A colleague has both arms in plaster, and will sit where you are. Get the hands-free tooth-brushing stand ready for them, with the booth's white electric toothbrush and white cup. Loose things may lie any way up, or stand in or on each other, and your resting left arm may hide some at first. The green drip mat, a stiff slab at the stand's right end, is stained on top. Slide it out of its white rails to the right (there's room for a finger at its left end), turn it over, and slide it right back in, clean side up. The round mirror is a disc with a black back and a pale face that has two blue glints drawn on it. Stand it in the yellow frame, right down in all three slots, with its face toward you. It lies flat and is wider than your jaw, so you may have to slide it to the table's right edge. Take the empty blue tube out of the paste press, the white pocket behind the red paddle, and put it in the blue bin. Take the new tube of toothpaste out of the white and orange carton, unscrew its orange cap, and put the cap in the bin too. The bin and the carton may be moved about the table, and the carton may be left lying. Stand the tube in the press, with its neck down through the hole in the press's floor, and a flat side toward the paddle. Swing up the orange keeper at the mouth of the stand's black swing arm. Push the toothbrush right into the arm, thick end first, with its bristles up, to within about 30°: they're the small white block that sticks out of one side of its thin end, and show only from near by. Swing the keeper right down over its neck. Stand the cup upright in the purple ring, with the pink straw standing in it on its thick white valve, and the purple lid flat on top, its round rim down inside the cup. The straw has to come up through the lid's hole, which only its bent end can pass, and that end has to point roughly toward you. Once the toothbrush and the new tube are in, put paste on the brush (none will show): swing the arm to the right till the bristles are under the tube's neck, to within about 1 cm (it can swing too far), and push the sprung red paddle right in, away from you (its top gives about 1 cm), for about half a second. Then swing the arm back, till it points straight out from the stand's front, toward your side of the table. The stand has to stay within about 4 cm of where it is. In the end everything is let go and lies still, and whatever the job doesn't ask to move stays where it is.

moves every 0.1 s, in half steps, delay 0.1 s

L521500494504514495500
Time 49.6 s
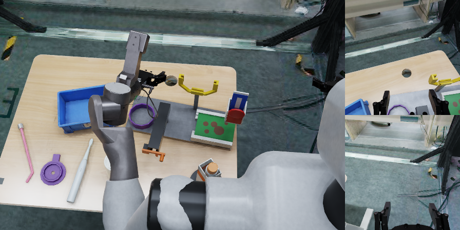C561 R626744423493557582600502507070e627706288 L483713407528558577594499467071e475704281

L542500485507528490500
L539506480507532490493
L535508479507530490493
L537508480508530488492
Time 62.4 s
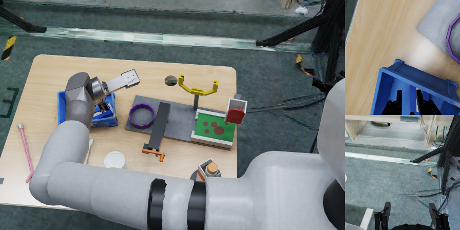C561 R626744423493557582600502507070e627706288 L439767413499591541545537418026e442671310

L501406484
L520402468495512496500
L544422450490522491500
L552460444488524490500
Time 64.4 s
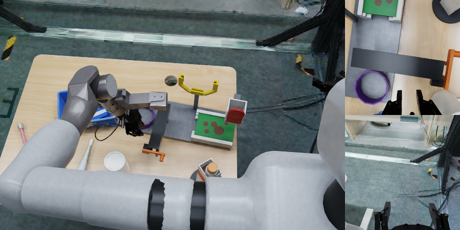C561 R626744423493557582600502507070e627706288 L475752378534594500497501400026e434659303

L511516491
L511516491
L511514493498502499500
L511514493
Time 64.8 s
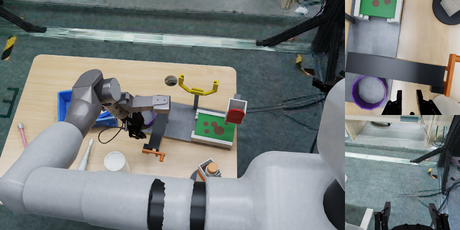C561 R626744423493557582600502507070e627706288 L477755377534594500497501400026e434660303

L506510493
L503506497
L501504496
L499504496e498492506
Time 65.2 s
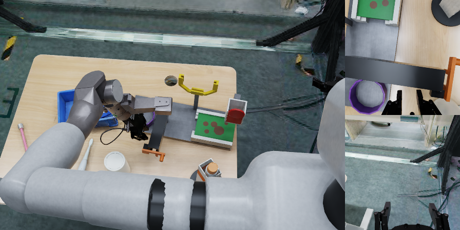C561 R626744423493557582600502507070e627706288 L478756376534594499496501400026e435661303

L499504496e498492506
hold
hold
hold
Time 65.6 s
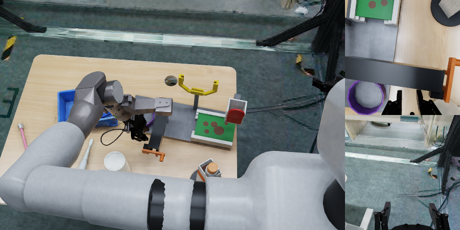C561 R626744423493557582600502507070e627706288 L478756376534594499496500400026e434660303

L516500494500494500500
L533500489500488500500
L547500481498478499500
L554500479498466499500
L559500484500464500500
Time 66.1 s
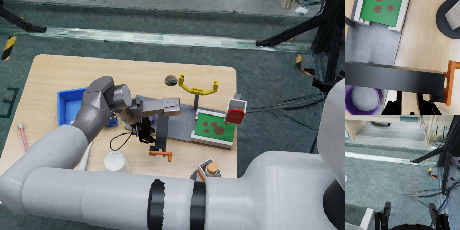C561 R626744423493557582600502507070e627706288 L484757374534594503510500401026e434660302

L557496492501464498500
L561496499501464498500
L557496504501466498500
L541494504501480496500
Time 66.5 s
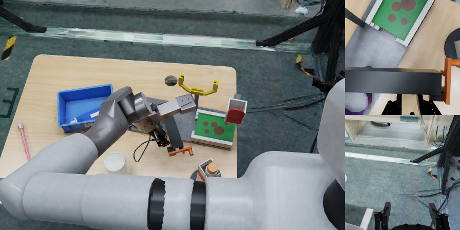C561 R626744423493557582600502507070e627706288 L495757372531594512537500407026e434662300

L533494508501482498500
L530496513500478500500
L536494513503480497500
L528494512503484497500
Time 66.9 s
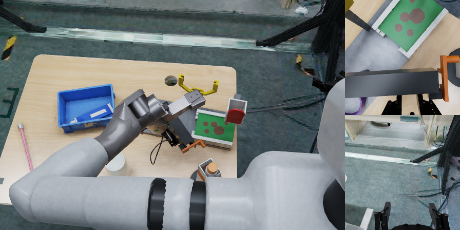C561 R626744423493557582600502507070e627706288 L500757373529594516550500413026e437667300

L522496511501488498500
L517496511501490498500
L517494511501490498500
L516494511502488499500
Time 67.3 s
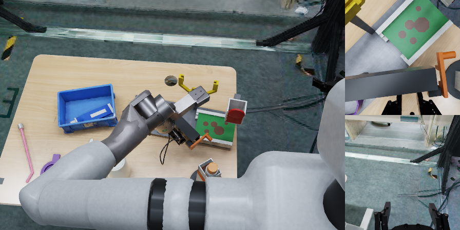C561 R626744423493557582600502507070e627706288 L504757375527594519558500418026e439672300

L517494513502488499500
L514496510501492498500
L508494507
L502496507
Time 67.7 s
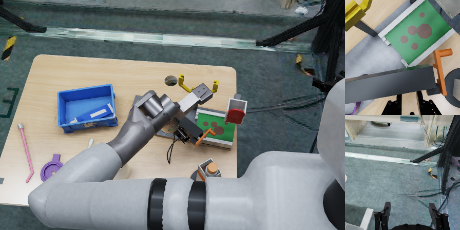C561 R626744423493557582600502507070e627706288 L507757376526594521563500423026e442677300

L500496506
L500496506
L498496506
L498496506
L498496506
L498496506
L498496506
L499496504
hold
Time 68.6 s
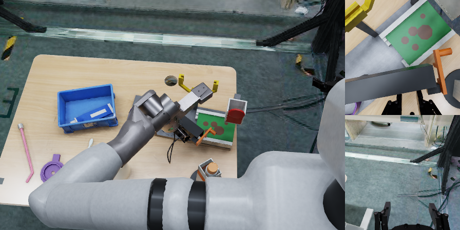C561 R626744423493557582600502507070e627706288 L507757376526594521564500423026e442677299

hold
hold
L491470472506502493500
L480440442510502486500
L488446430514504481500
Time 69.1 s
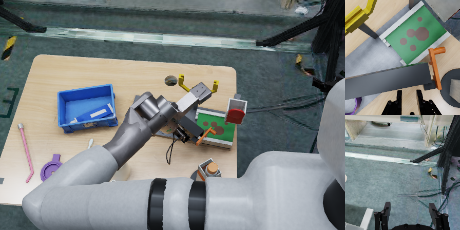C561 R626744423493557582600502507070e627706288 L507752374531592524563499423026e439672296

L505464428518508476500
L504488445509506484500
L503498442508506486506
L514490439518506476506
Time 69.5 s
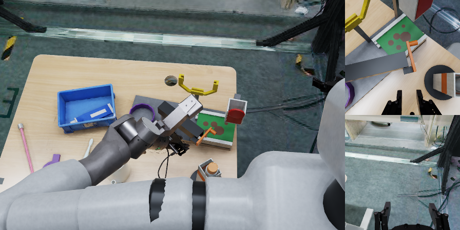C561 R626744423493557582600502507070e627706288 L507745364543584532561499421026e431655286

L516504419516510474514
L519514408517512472511e506446552
L511526407512510474520
L505528428508504479515
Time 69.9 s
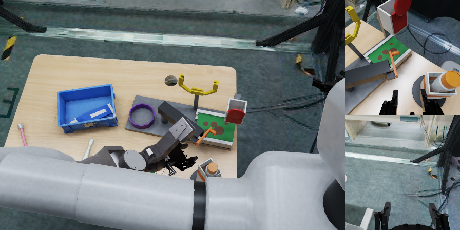C561 R626744423493557582600502507070e627706288 L513741352563564543555501417043e429635297

L503522449507502483509
L500516466503500490500
L500516473502500492516
L504512472503502490516
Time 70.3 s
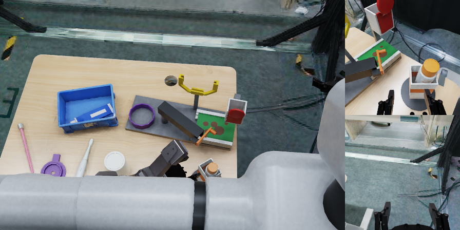C561 R626744423493557582600502507070e627706288 L513744345570555545554500416055e428641289

L504514472503502490510
L503514476502502492500
L502512480502500494500
L502510480504500495500
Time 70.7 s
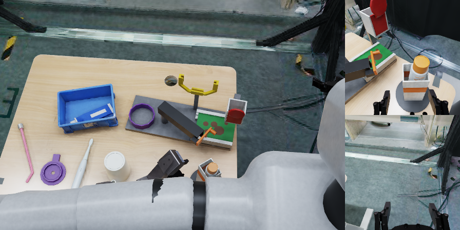C561 R626744423493557582600502507070e627706288 L515745340575548546552500415070e429647282

L504510480502502494500
L504510480502502494500
L502506486
L501508490
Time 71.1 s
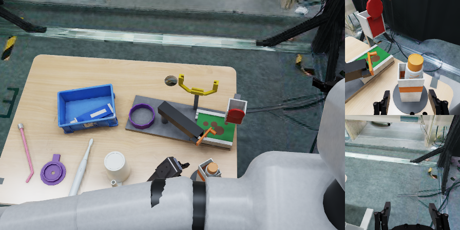C561 R626744423493557582600502507070e627706288 L515746338577544547551501414070e430650279

L500506492
L500504492
L500504492
L500504492
L502504492
L502504492
L500504492
L500504492
L500504492
L502504492
L502504492
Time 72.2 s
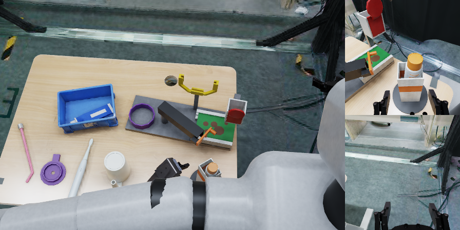C561 R626744423493557582600502507070e627706288 L515746338577543547552501414070e430651278

L502504494
L502502494
L502502494
L500504494
L500504494
L500504494
L502502494
L502502494
L501502496
L501502496
L501502496
L501502496
L501502496
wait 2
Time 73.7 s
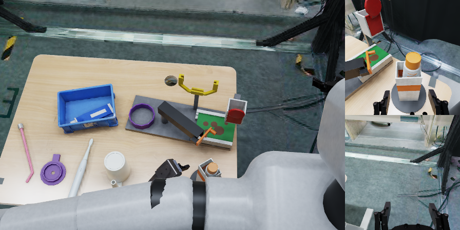C561 R626744423493557582600502507070e627706288 L515747337577544546551501414070e430651278

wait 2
L519510512
L534520520
L531514524
L525510522
L522510519
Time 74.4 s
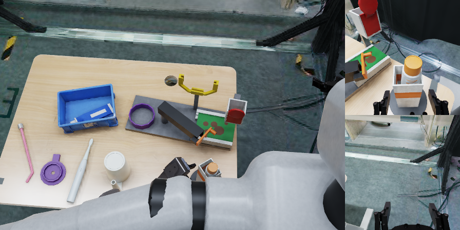C561 R626744423493557582600502507070e627706288 L521750340577544546551500414070e433658274

L520508516
L515508513
L512506510
L510506509
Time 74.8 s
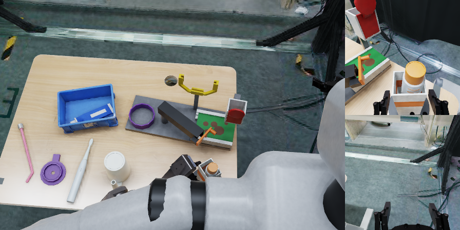C561 R626744423493557582600502507070e627706288 L524752342577544546551500414070e435663272

L508504507
L508506507
L510506507
L508504507
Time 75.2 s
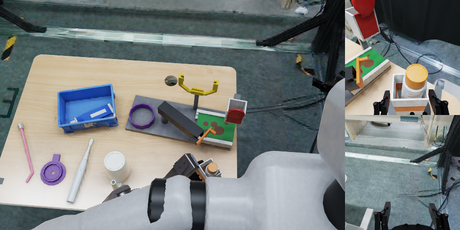C561 R626744423493557582600502507070e627706288 L526753343577544546551500414070e436666271

L503502503500500500460
L499500502500500500460
L500500500500500500460
L500500500500500500460
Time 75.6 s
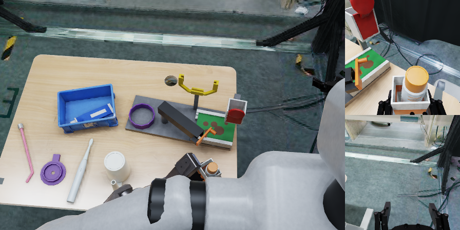C561 R626744423493557582600502507070e627706288 L527754344577544546551500414054e437667271

L499500502500500500460
L499500502500500500460
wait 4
L482466511500498500490
L466434523500496500490
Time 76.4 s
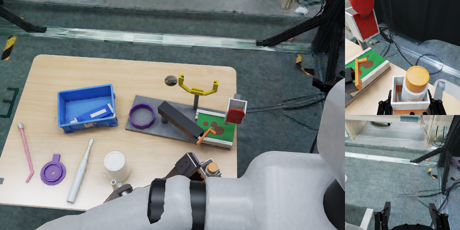C561 R626744423493557582600502507070e627706288 L527754344577544546551500414054e437667271

L451446538504494501490
L444476540502494501490
L437492544502492501490
L436492548504494501490
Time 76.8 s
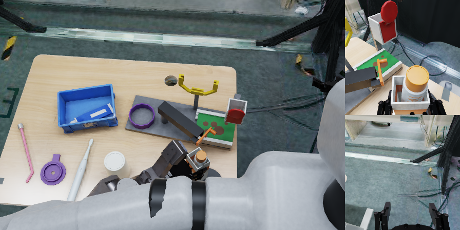C561 R626744423493557582600502507070e627706288 L519746349575544549555499417054e432656277

L436492546502494501490
L436490548501492502490
L436490548503492503490
L437492544504494501490e498492501
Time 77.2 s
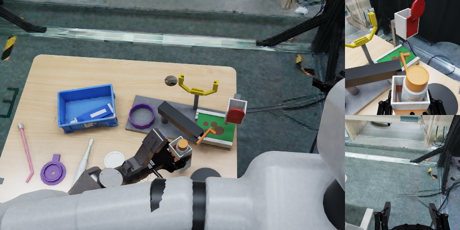C561 R626744423493557582600502507070e627706288 L504745359572544554560499420054e430652280

L435494543502492501490e501496498
L433492545502490501490
L432492540504490501490
L430494540504492501490
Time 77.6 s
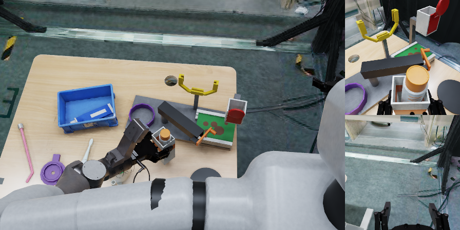C561 R626744423493557582600502507070e627706288 L491744366569544558565499424054e430650281

L429496535502492501490
L427494537504488501490
L430496533504488501490
L427498526504490501490
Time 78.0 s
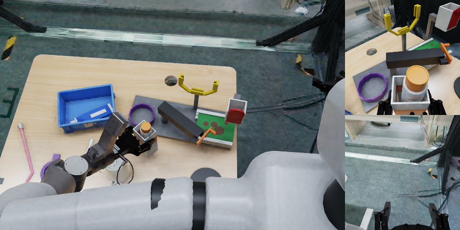C561 R626744423493557582600502507070e627706288 L477745371564544562570499429054e430650282

L426498524504490501490
L424500523502488501490
L425500521502488501490
L428500518504488501490
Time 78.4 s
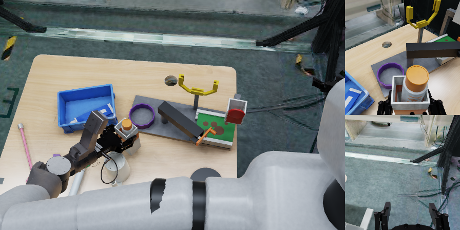C561 R626744423493557582600502507070e627706288 L463747374560545567575498434054e430653280

L437500517504490501490e507524483
L452498515504492501490e506522485
L466506515504494501490
L480514513
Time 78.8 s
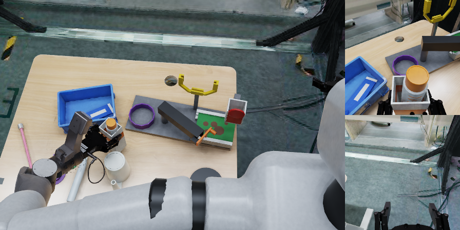C561 R626744423493557582600502507070e627706288 L452748376555545571579499439054e432657278

L485518508
L488516505502496501490
L491512503
L495512503
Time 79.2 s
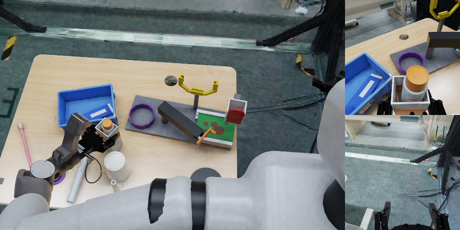C561 R626744423493557582600502507070e627706288 L449752377554544572580500440054e434662278

L495510503
L497508503
L499510502
L501508502
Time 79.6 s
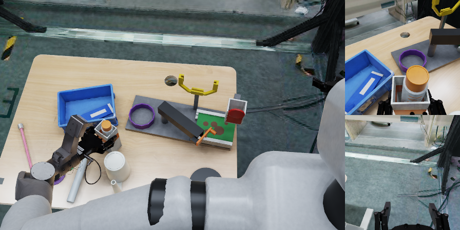C561 R626744423493557582600502507070e627706288 L448754377553544572580500441054e435665278

hold
hold
hold
hold
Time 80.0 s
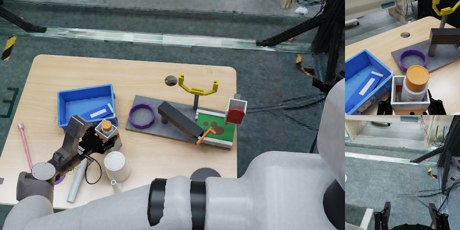C561 R626744423493557582600502507070e627706288 L448755378553544572580501441054e435667278

L501500498500500500518
L501500498500500500518
L501500498500500500515
L500500500
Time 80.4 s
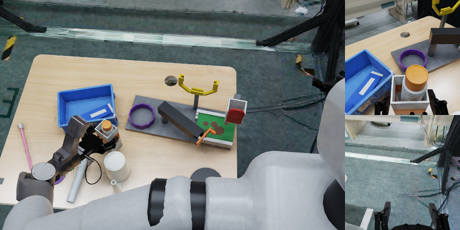C561 R626744423493557582600502507070e627706288 L448755377553544572580501441068e435666278

hold
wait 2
L485474479496504505500
L471446456495506511500
L481444473493512525500
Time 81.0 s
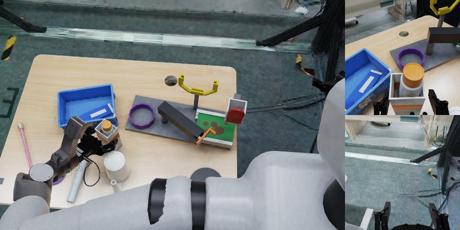C561 R626744423493557582600502507070e627706288 L446752374553545572580501440070e433661279

L501466488490516528500
L519478499490514518500
L525484499487516521500e504494445
L521468508489516530500e509518405
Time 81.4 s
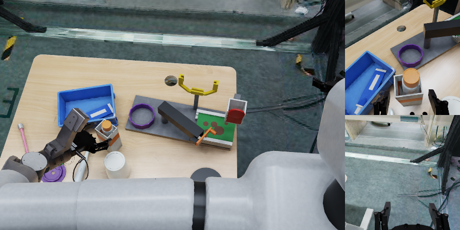C561 R626744423493557582600502507070e627706288 L445745373550556566575510434070e428641286

L510444530495512530500
L514442529496514528500
L514452523494518527500e506512473
L511458518491520529500e505516485
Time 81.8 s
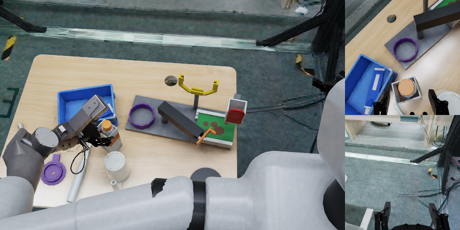C561 R626744423493557582600502507070e627706288 L448740373542575551561519423070e430643272

L509458526492518527500
L512462522492520527500
L509470517488522526495
L509474513486524525495e494498536
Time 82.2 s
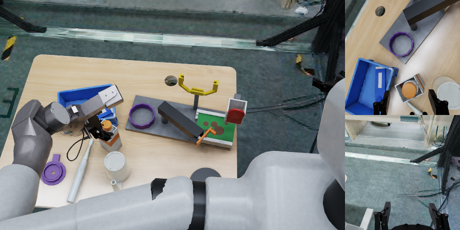C561 R626744423493557582600502507070e627706288 L449735374533585540547522415070e430644272

L504478514486524525494e494498542
L507482512487524523500
L505490506483524522494
L504490507483524522500
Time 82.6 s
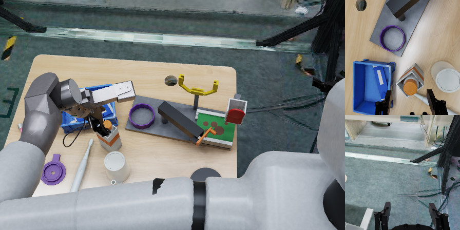C561 R626744423493557582600502507070e627706288 L450732375521595522526517405063e429642282

L499490510483526522494
L500492508483526522500
L499492510483524522494
L500492508483524522500
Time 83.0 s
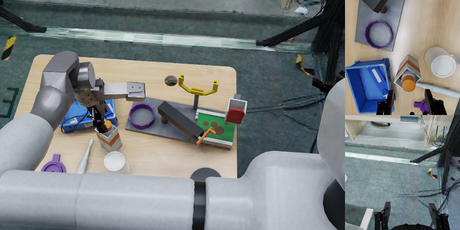C561 R626744423493557582600502507070e627706288 L449731375507600506506506400056e429637294

L500494506490514514500
L503498505497504503500
hold
hold
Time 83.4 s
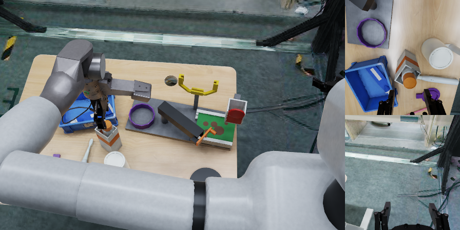C561 R626744423493557582600502507070e627706288 L449730376500600500498500400053e430635301

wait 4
L500516500
L500530500
L499530496
L499528496
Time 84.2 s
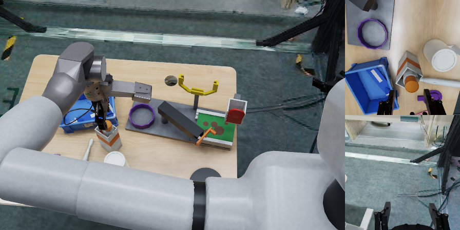C561 R626744423493557582600502507070e627706288 L449733377500600501498501400053e430634302

L499524496498498499500
L498522493
L497520495e504488514
L499518498e506486516
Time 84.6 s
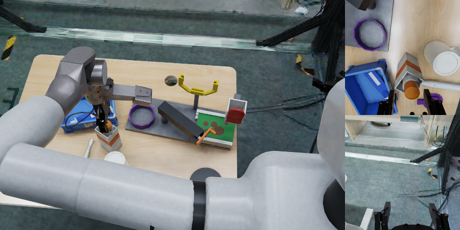C561 R626744423493557582600502507070e627706288 L450738376501600500499500400053e431634304

L496508499
L498508499
L498514499
L499514498
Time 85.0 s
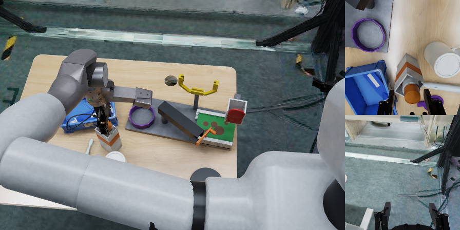C561 R626744423493557582600502507070e627706288 L450740377501600500499500400053e431633306

L497508495499498502460
L499504496499498502460
L499502496500500500460
L499502496500500500473
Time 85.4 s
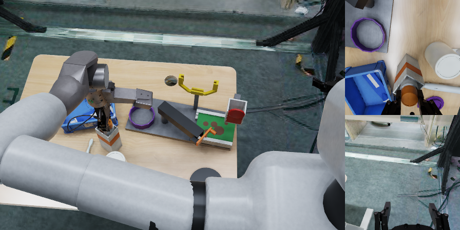C561 R626744423493557582600502507070e627706288 L449741377500600500499500400029e431633307

L499502496500500500473
L499502498498500499473
hold
hold
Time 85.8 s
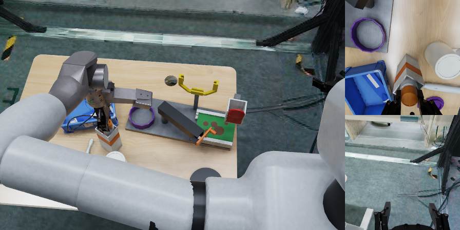C561 R626744423493557582600502507070e627706288 L449741377501600500499500400029e431633307

L499502496
L499502496
L499502496
L499502496
L499502496
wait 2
L501472498
L501442498
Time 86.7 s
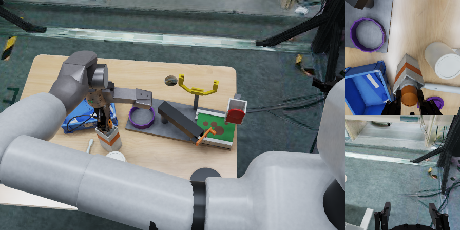C561 R626744423493557582600502507070e627706288 L449741376500600499499499400029e431633307

L503444511504500501490
L506436521506500502490
L508424517
L506436521506500500490
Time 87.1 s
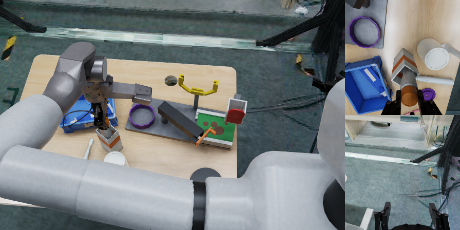C561 R626744423493557582600502507070e627706288 L449731374498600496499496400029e430633302

L506436521506500500490
L506426516
L506436521506500502490
R481486492498500514500 L506436521
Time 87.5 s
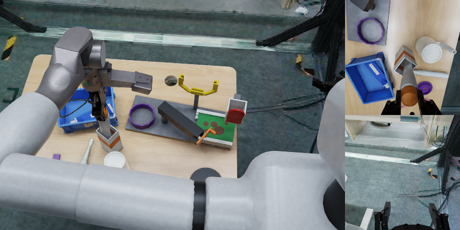C561 R626744423493557582600502507070e627706288 L450719374498600497499497400029e430632299

R463474483496500528500e497502491 L508426515501500502490
R469474486497500524500e498502491 L502434513e511426512
R473478486498500522495 L508432517508502502490e509444497
R466472482496500528495 L523430513511504499490
